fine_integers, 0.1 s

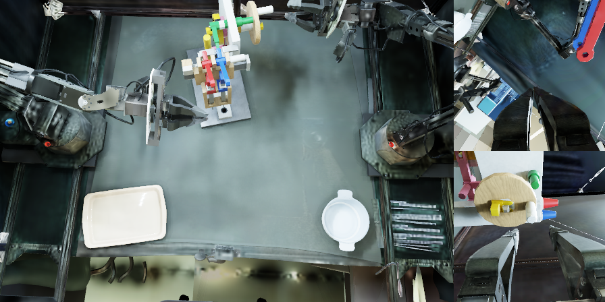R 241 -130 276, -4 100 0, -1 0 100, 35. L -50 57 321, -1 -98 -19, 68 -15 72, 0. Camera -303 -5 972, 27 2 -96, 4 -100 -1
24059,-13026,27562,508,-22068,-22047,3501,-4976,5729,32062,16714,6495,-5558,0

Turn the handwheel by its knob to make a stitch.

24066,-13025,27566,481,-22081,-22013,3530,-3536,7040,29179,16467,6876,-4198,0
